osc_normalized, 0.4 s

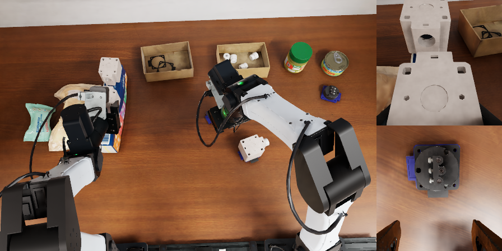R 357 -71 63, 14 7 -99, 39 -92 -1, 60. L 404 261 104, 86 -11 -50, -12 -99 1, 54. Camera 19 37 900, 36 0 -93, -3 -100 -1

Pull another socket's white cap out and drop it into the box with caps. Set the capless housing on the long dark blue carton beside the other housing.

[0.000, -0.003, 0.006, 0.007, -0.005, 0.003, -0.24, -0.001, 0.000, 0.005, 0.001, -0.007, -0.003, 0.18]
